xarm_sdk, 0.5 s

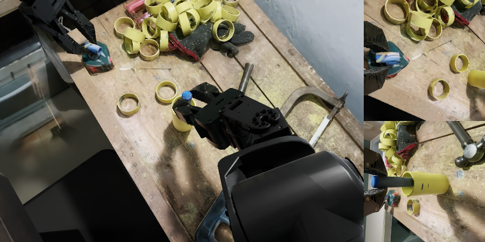R 340 27 156, -1 70 -71, -100 -3 -1, 19. L 259 302 57, 23 -44 -87, -89 -46 0, 25. Camera 198 -149 707, 18 24 -95, 80 -60 0
right.set_servo_cartesian([340.1, 26.8, 156.3, -178.9, 44.6, -87.4])
right.set_gripper_position(172)
left.set_servo_cartesian([258.8, 301.6, 57.0, -180.0, -30.1, -62.4])
left.set_gripper_position(221)

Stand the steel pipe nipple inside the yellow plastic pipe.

right.set_servo_cartesian([336.8, 25.6, 126.5, -179.5, 44.5, -87.9])
right.set_gripper_position(493)
left.set_servo_cartesian([259.0, 302.1, 53.0, -179.8, -30.1, -62.4])
left.set_gripper_position(374)
